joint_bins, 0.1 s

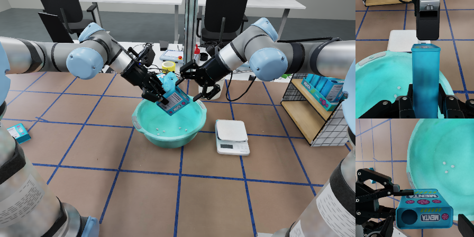R joints 95 -86 109 -117 -45 6, 475 -4 270, -1 71 -71, 1 -71 -71, 88. L joints -88 -92 -114 -65 46 91, 474 64 239, 1 -70 -71, -100 -1 0, 34. Camera -111 -18 674, 74 5 -67, 7 -100 1

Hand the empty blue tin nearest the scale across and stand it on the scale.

129 130 129 124 128 130 255 128 128 128 128 128 128 0
